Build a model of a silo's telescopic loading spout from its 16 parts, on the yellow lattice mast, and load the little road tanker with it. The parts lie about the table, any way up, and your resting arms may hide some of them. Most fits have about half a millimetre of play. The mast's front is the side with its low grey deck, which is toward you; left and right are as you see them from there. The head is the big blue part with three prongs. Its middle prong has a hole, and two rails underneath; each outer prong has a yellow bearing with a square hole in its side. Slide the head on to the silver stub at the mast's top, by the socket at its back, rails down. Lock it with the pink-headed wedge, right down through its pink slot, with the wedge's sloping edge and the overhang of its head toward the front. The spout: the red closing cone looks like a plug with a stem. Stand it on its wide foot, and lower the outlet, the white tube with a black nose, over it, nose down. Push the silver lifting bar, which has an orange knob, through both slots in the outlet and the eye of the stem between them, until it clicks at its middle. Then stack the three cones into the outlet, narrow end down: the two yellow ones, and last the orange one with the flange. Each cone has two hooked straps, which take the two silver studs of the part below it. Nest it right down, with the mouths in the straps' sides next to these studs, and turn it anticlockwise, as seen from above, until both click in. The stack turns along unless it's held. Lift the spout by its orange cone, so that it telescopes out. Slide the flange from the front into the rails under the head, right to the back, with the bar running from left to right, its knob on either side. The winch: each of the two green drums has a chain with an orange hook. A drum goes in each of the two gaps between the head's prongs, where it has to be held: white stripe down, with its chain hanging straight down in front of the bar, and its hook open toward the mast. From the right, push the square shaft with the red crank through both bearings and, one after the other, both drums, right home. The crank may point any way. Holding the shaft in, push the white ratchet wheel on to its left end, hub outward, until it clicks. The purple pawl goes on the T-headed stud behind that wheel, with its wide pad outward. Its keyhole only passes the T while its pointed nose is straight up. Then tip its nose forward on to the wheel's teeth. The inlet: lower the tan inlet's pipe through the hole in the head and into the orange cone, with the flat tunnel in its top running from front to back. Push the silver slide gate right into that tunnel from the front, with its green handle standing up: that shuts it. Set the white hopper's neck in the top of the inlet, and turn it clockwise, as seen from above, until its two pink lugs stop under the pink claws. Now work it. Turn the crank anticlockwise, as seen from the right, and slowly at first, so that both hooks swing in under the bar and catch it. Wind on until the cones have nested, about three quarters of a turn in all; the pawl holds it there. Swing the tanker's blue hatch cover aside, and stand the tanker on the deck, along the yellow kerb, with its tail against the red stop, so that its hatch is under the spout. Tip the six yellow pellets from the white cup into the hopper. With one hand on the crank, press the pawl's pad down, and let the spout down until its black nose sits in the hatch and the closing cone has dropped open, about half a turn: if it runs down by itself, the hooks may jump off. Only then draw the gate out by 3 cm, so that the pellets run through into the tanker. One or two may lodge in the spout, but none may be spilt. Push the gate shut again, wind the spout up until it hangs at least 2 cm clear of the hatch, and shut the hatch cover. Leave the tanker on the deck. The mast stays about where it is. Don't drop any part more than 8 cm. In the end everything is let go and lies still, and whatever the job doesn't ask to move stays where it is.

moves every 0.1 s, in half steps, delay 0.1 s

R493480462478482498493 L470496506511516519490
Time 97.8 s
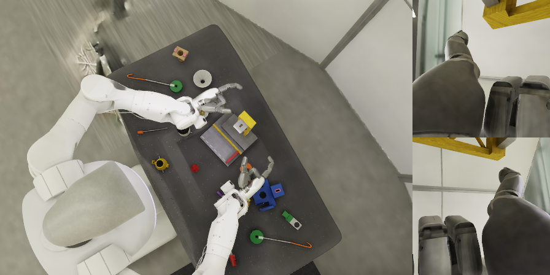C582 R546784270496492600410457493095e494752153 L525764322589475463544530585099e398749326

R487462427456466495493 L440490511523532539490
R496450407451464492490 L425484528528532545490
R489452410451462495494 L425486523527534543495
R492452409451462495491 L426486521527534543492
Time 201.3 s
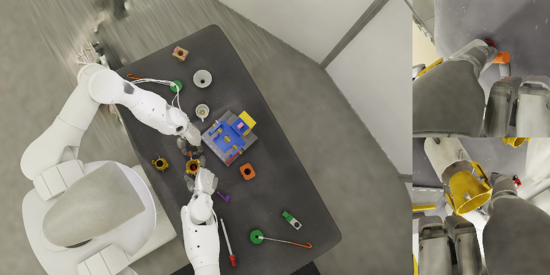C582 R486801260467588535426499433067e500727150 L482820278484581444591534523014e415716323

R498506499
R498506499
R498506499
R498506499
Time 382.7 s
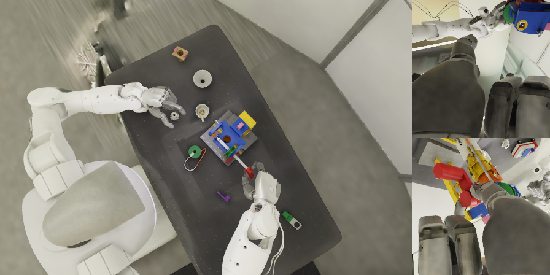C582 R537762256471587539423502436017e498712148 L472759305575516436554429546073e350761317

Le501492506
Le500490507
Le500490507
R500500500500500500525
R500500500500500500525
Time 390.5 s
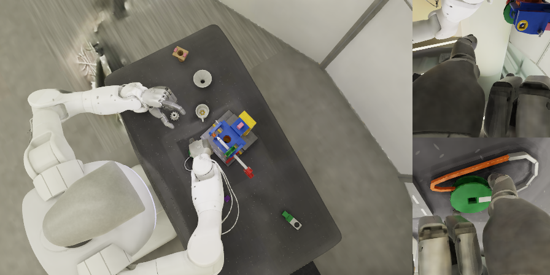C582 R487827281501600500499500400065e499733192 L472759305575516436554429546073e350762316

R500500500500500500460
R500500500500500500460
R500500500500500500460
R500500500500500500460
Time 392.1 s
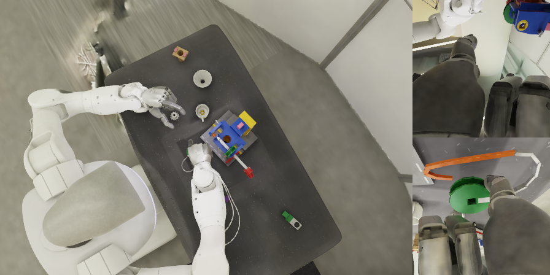C582 R486811279495598518496518402054e502727179 L472759305575516436554429546073e350763316

R499450490521504509490
R501450491522504507490 Le500510493
R501450491520504506490 Le500510493
R501450491519504508490
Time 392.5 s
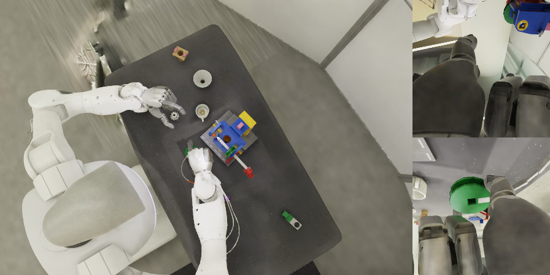C582 R485801277490594533492533406054e503726169 L472759305575516436554429546073e350763315

R500448493519504508490 L504504491480510513500
R498448492519504508490 L507506478458520528500
R499450490519504508490 L507506474454524534500
R501450491519504508490 L507506474456526536500
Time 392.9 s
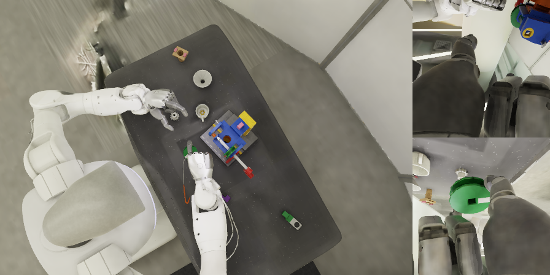C582 R484790275486587547488545412054e502725161 L473760302567512426567447552073e351764315

R500450493517504506490 L509506475456528536500
R498450492517504506490 L509506472458530535500
R498448492517504506490 L509506472460532536500
R500448493517504506490 L510506473460532536500e525516497
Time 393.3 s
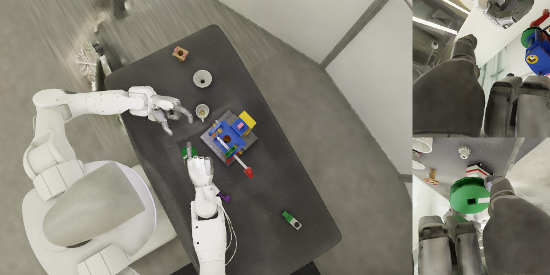C582 R484780273483580558483556419054e501725154 L475761296547500412587486546073e354764317

R500450493516502505490 L510506473460534536500e530518498
R498450492514502504490 L510506470461536534500
R498448492512502503490 L511506469464536534500
R500448493511502505490 L511506469463536535500
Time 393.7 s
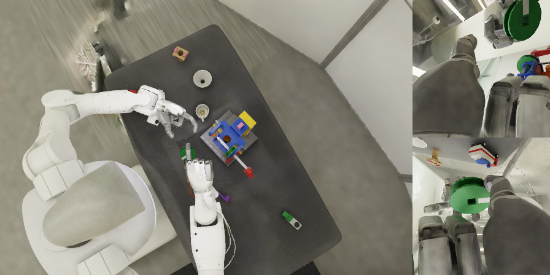C582 R483769272481572567480564426054e499724148 L477763290525483405595521521073e361767317

R498450492511502505490 L509506468461536534500
R497450491512502503490 L510506466462538533500
R500470496508502503490 L509504479479522517500
R503492499 L503500495496504502500
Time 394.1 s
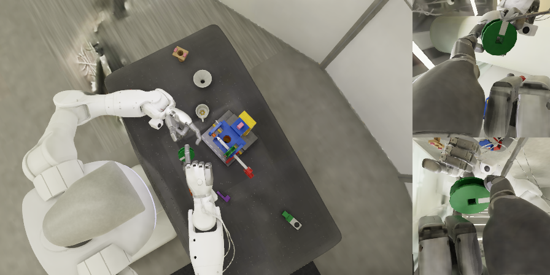C582 R483759270480566573477569431054e498723144 L479765284507461408589545488073e369769317

hold
hold
hold
hold
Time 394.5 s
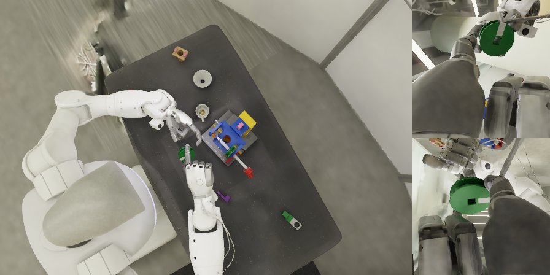C582 R483758270480565573477569432054e498723143 L479765284507460408588545487073e370769317

hold
hold
hold
hold
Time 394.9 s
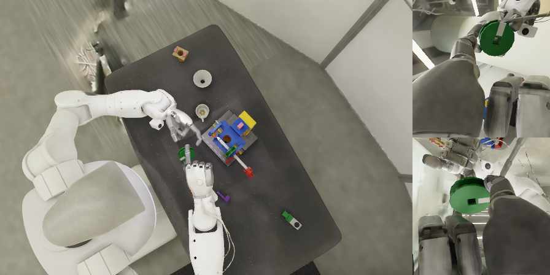C582 R483758270480565573476569432054e498723143 L479765284507460408588545487073e370769317

L500494488
L500490481
L500490481
L502492482498502499500
L501494484
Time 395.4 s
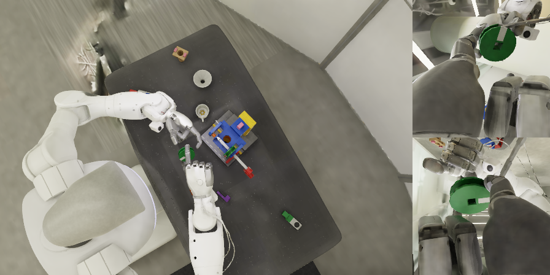C582 R483758270480565573476569432054e498723143 L479763280507460408588545487073e370769317

L500496488
L500496488
L500496488
L500496488
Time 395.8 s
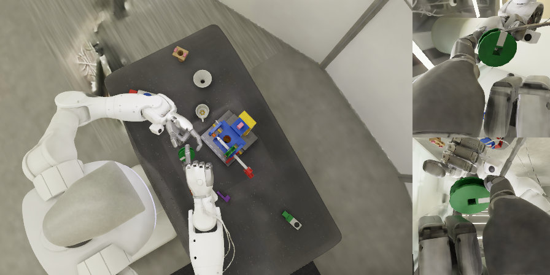C582 R483758270480565573476569432054e498723143 L480762278506460409589544486073e370770317

L500496488501500498500
L500496488
L501496491
L500496493
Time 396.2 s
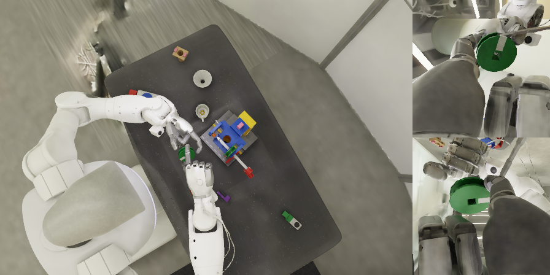C582 R483758270480565573476569432054e498723143 L480761276506460408589544487073e370770316

L500496493
L500498493
L500498493
L500498496
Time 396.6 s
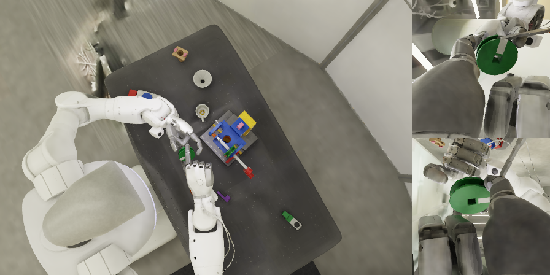C582 R483758270480565573476569432054e498723143 L480760274506460408589543487073e370770316

L502498494
L500498493498500499500
L500498493
L500496493e501494506
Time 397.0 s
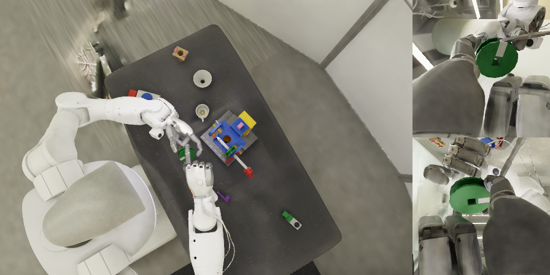C582 R483758270480565573476569432054e498723143 L480760273505460409589543486073e370771316

L500496493e501494506
L502496494
L500498496
L499500497500500500460
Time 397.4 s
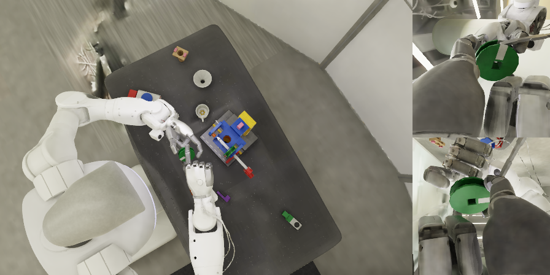C582 R483758270480565573476569432054e498723143 L480759272505460409589543486073e370770317

L500500500500500500460
L500500500500500500460
L500502500500500500460
L500502500500500500460
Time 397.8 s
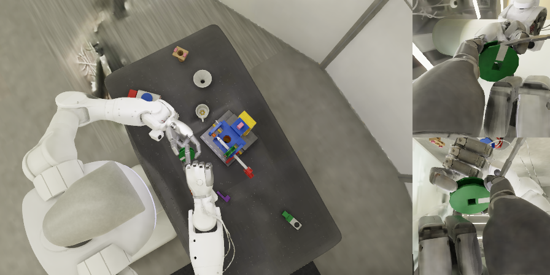C582 R483758270480565573477569432054e498723143 L480759271505460409589543486056e370770316

hold
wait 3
R500500500500500500527
R500500500500500500527
R500500500500500500523
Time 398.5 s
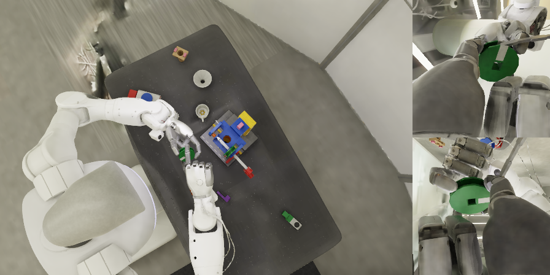C582 R483758270480565573476569432063e498723143 L480759272505460409589543486056e370770316

R498500499500500500505
hold
hold
hold
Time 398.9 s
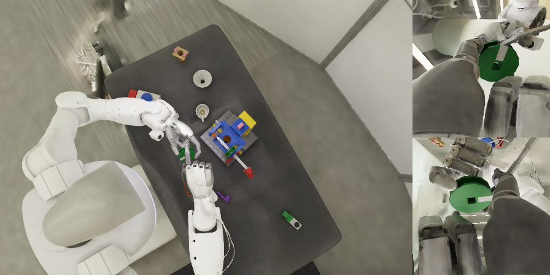C582 R483758270480565573476569432076e498723143 L480759272505460409589543486056e370770316

hold
hold
R506482480
R512464460
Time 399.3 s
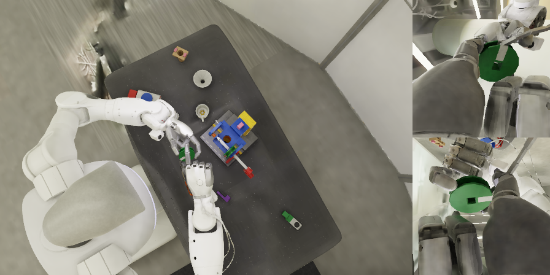C582 R483758269480565573476569432076e497722142 L480759272505460409589543486056e370770316

R516458453
R516460453
R555480467486510510490 L507502504513490492490
R592498479473518523490 L512506508525482483490
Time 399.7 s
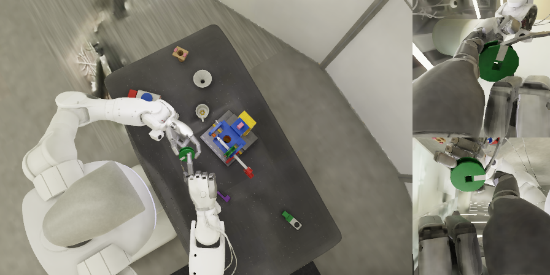C582 R487750261480567572474567431075e492720133 L480759272506461408590542489056e370770316

R602504483471520526484 L515506510529478481490
R601506484471520526490 L515506510531478482490
R602506485471522526485 L515506510531478482490
R602506485470522528490 L514506511529478481490
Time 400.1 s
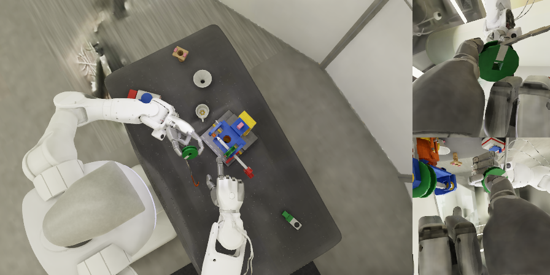C582 R509751257476577560451544424053e492718133 L483760273517481403595529511056e369770316

R601506487470520528491 L514506511529478481490
R601504487471520526500 L515506510529478481490
R601504487471520526500 L513506509529478481490
R600506486470522528500 L513506509531478482490
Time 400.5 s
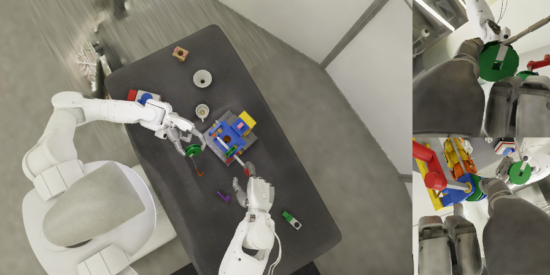C582 R532753253468583546433515428040e496715140 L486762276532499405594511531056e367770316

R554504494485512516500 L515508510531478482490e494490506
R511500502 L514506511530478479490
L512506510530478479490
L513508509529478481490
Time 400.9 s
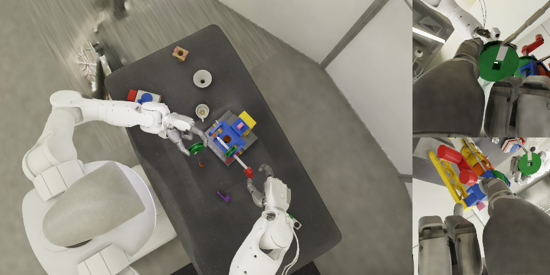C582 R542753252464584541427501432040e498713147 L489763278548514414588488547055e366769317

L515508510529478481490
L515506510531478482490
L515506507531478482490
L515506507529478481490
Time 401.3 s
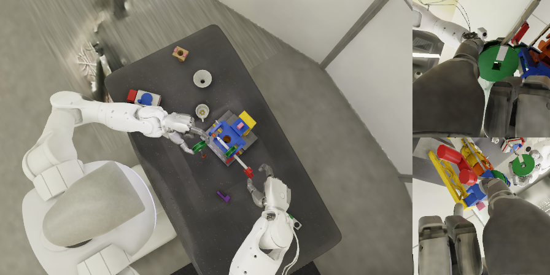C582 R542753252464584541427501432040e498713147 L492765280564525428576465555055e365770316

L513506509529478481490
L515508510529478481490
L508504505517488489490
Le503494507
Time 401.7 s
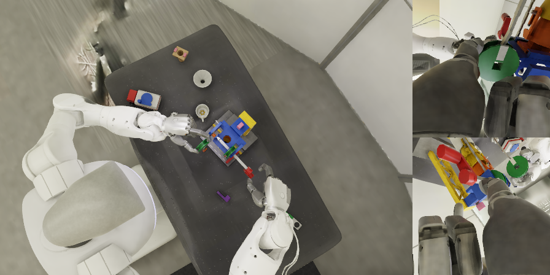C582 R542753252463584541427501432040e498713147 L495766281578529444561444556055e366771315

Le502492508
hold
hold
hold
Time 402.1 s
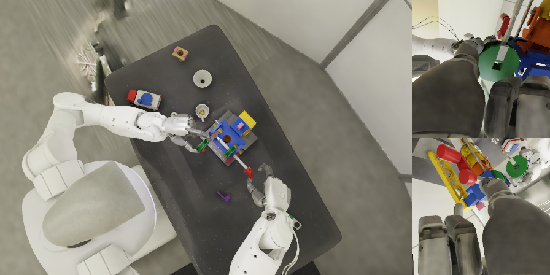C582 R542753252463584541427501432040e498713147 L495766281578529444561443556055e367771315

hold
hold
hold
hold
